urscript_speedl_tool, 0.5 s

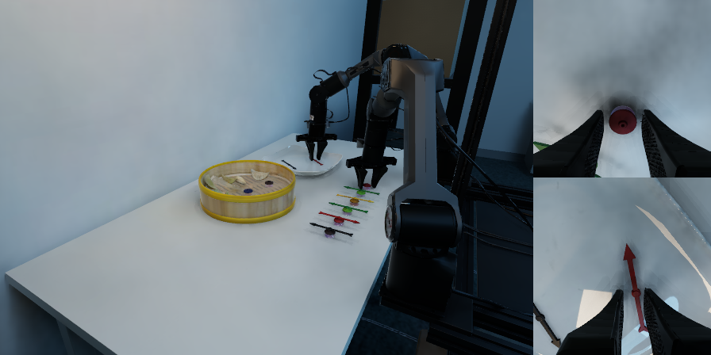R 173 376 1099, -1 100 0, 99 1 16, 19. L 297 383 875, -2 100 10, 99 1 13, 34. Camera 399, 0 38 92, 100 0 0

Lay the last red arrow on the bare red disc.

speedl(in_tool([0.001, 0.000, 0.000, 0.00, 0.00, 0.00]), a=5) # right
rq_move(202) # right
speedl(in_tool([0.000, 0.000, 0.000, 0.00, 0.00, 0.00]), a=5) # left
rq_move(168) # left
